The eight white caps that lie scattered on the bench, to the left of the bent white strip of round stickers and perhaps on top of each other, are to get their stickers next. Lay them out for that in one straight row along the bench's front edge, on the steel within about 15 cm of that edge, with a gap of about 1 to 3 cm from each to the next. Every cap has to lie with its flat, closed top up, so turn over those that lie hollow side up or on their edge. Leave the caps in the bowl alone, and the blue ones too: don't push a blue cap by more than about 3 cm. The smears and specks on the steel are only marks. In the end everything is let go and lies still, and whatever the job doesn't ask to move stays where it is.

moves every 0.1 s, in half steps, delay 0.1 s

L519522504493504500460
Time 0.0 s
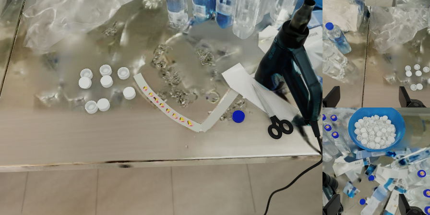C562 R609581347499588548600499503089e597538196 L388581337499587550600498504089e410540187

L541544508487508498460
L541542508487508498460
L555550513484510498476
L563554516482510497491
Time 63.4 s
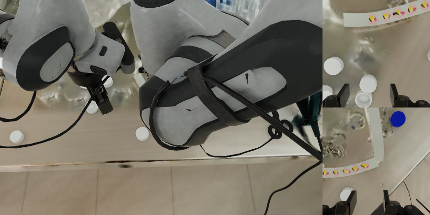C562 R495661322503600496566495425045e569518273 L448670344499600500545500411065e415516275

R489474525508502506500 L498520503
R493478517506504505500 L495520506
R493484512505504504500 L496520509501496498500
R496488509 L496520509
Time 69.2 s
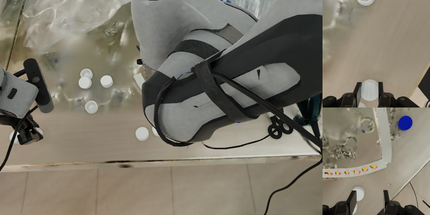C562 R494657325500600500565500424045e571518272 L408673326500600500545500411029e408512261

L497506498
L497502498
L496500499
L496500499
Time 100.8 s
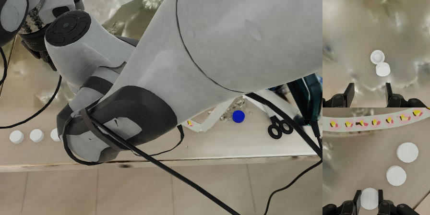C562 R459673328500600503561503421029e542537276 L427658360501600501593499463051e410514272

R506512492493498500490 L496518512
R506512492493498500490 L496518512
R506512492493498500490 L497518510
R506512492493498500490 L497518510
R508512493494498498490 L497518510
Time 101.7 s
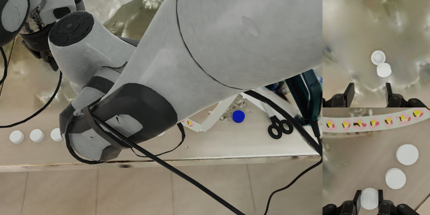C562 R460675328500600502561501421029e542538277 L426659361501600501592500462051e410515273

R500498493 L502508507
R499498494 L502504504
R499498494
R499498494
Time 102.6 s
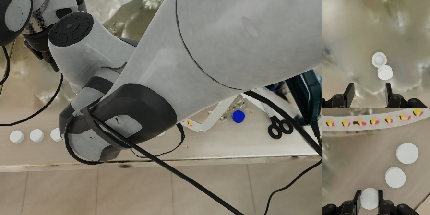C562 R460675327500600502562501421029e542538277 L426661361500600500592500462051e410516276

R501500496
R502500494
R501500496
hold
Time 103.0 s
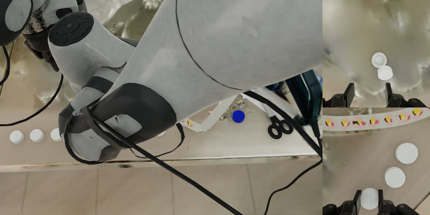C562 R460675327500600501562501421029e542538277 L427661361500600500592500462051e410516276

hold
hold
hold
hold
hold
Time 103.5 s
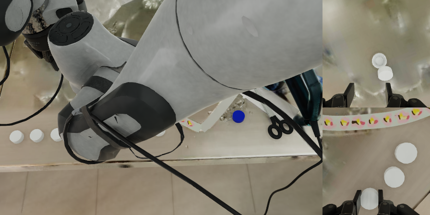C562 R460675327500600500562500421029e542538277 L427661362500600500592500462051e410516276

hold
hold
hold
R502500501500500500516
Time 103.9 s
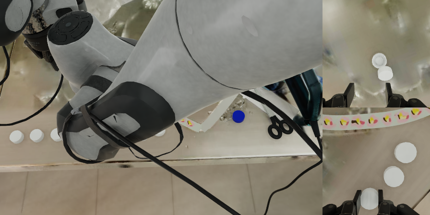C562 R460675327500600500562500421029e542538277 L427661362500600500592500462051e410516276

R502498501500500500516
R500478500500500500516
R502458501500500500511
R514448501500496500500 L509502494508494499500
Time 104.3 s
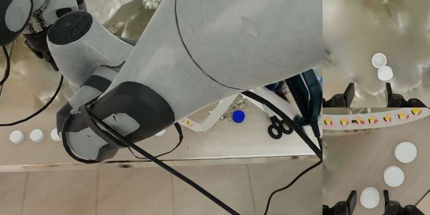C562 R460674327500600500562500421045e542537277 L427661362500600500592500462051e410516276

R528442499500494500500 L516506492516490495500
R540446500500492500500 L519508487519488494500
R546454499503492500500 L519506481518488493500
R544466498503494500500 L513498482512492494500
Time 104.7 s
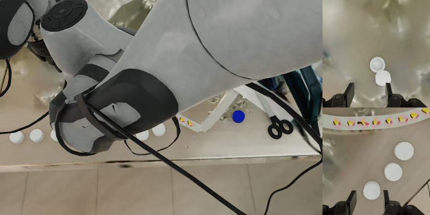C562 R460668327500600499564499423045e544535277 L428663362502600508594501465051e410515276

R540478497 L515494483512492494500
R531484498 L517492487514490495500
R527488500 L521492485515488493500
R523490502 L522494484516488492500
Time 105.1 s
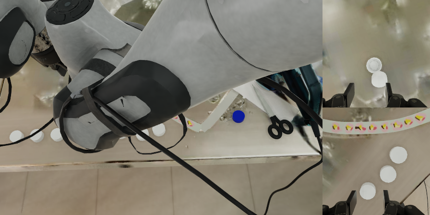C562 R462666326500600498565499424045e547533276 L430664361504599515595501469051e411515275

R523488502 L520496483518488493500
R522488504 L513494485514490495500
R522488504 L509492487508492496500
R522488504 L503490492
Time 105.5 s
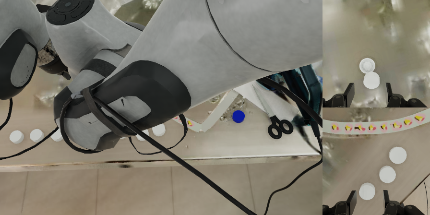C562 R462666326500600498565499424045e547533276 L433666359506597523597500474051e411515275

R522488504 L500488497
R522488504 L498488499
R519488504 L498488499
R515490503 L497488498
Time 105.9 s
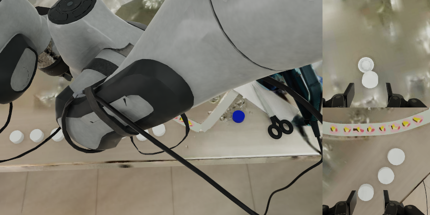C562 R463666326500600498565499424045e548532276 L434666359507597523597499475051e411515275

R508494503 L497488498
R502498504 L497488498
R499502504 L497488498
R498502506 L497488498
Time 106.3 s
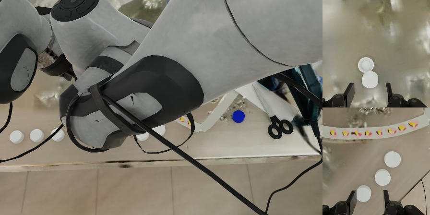C562 R465665326500600499565499424045e549531276 L434666359507597524597500475051e411515275

R498502506 L497488498
R498502506 L498492496
R498502506 L499496494
R498502506 L501498496
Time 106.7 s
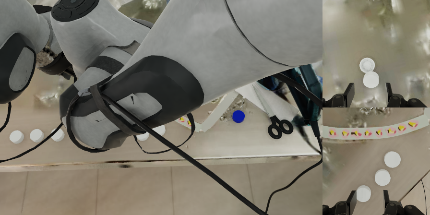C562 R465665326500600499565499424045e549531276 L433664359507597525597500475051e411515273

R498502503
hold
hold
hold
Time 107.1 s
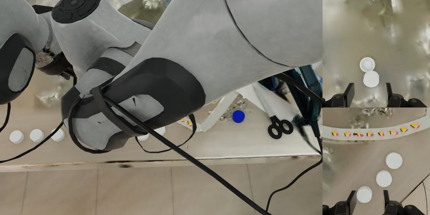C562 R465665326500600500566500425045e549531276 L433664359507597525597500476051e411515273

hold
hold
hold
L496502499
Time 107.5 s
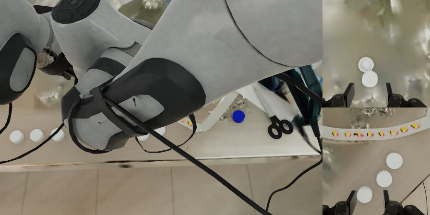C562 R465665326500600500566500425045e549531276 L434664358507597525597499476051e411515273

L496500499
hold
hold
hold
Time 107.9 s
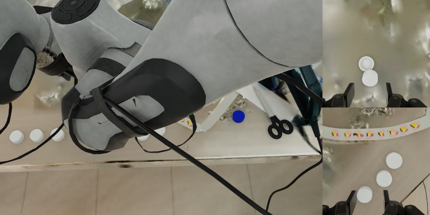C562 R465665326500600500566500425045e549531276 L434664358507597524597499476051e411515273

hold
hold
hold
hold
hold
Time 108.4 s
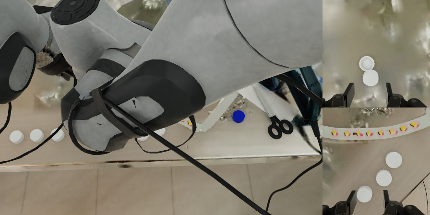C562 R465665326500600500565500424045e549531276 L433664358507597524597499476051e411514272

L501514506
L503526510
L503530510
L503536512
L506542512
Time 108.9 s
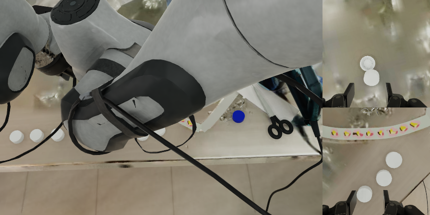C562 R465665326500600500565500424045e549531276 L433664358506597524597500475051e411515273

L509540514
L514540518
L517540520
L517538520
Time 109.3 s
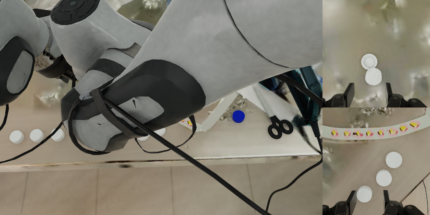C562 R465665326500600500565500424045e549531276 L432667358506597523597500475051e411515275

L516540519
L515542521
L513540519
L514534518
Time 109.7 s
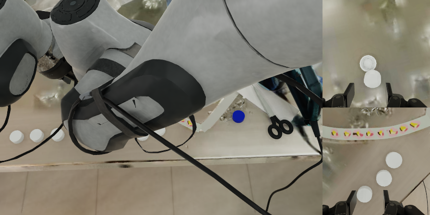C562 R465665326500600500565500424045e549531276 L432669358506597523597500475051e411516278

L513530517
L513526517
L511524515
L512524514
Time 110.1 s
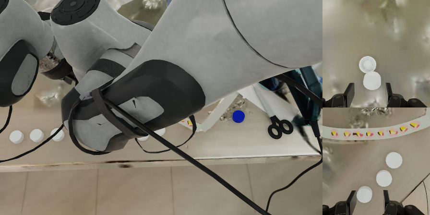C562 R465665326500600500565500424045e549531276 L432670359506597523597500475051e412517279

L512524514
L512524514
L512524514
L511524513
L511524513
L510524510
L508524509
L508520509
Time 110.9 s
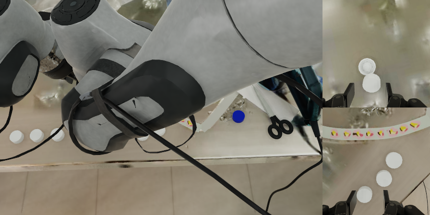C562 R465665326500600500565500424045e549531276 L433670360506597524597500475051e412517280

L507518508
L506516505
L505512504
L503510502
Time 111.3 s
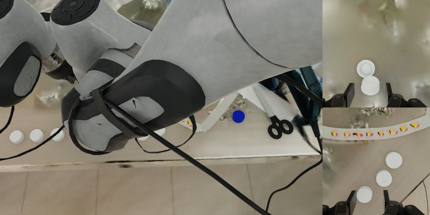C562 R465665326500600500565500424045e549531276 L433671360506597524597500475051e412518282

L503510502
L503510502
L503510502
L503510502
L503510502
L503510502
L503508502
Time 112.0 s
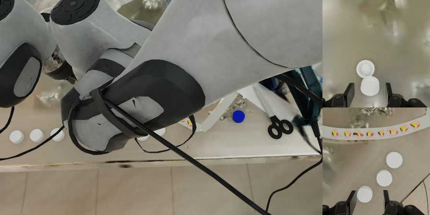C562 R465665326500600500565500424045e549531276 L434672360506597524597500476051e412518282

L502506501
hold
hold
hold
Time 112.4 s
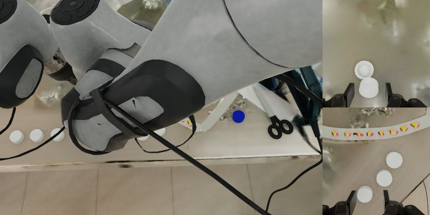C562 R465665326500600500565500424045e549531276 L434673360507597524597499476051e413519284

L500496500
L500496500
R527492500 L500496500502500501460
R556486499 L498496499502500501460
R582478496 L498496499500500500460
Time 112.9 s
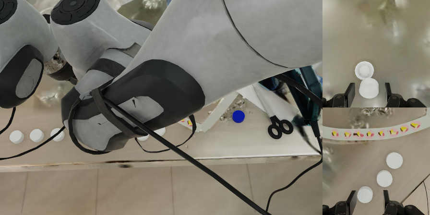C562 R465665327500600501565500424045e550530276 L434673361506597524597500476042e413519284

R604468490 L500496497500500500465
R616460484 L500496497500500500471
R591462480 L500496497500500500471
R593460479498496503500 L500482497499502502471
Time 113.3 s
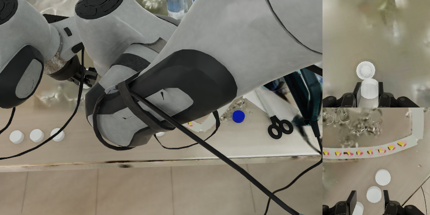C562 R476664328502600501564500423045e555526275 L434673361506597524597500476029e413519284

R596462481498496503500 L500468497498506503490
R605464482 L499454494496508505490
R585470486498496503500 L496456492494506505490
R561476485499496504500 L490448480490514517490
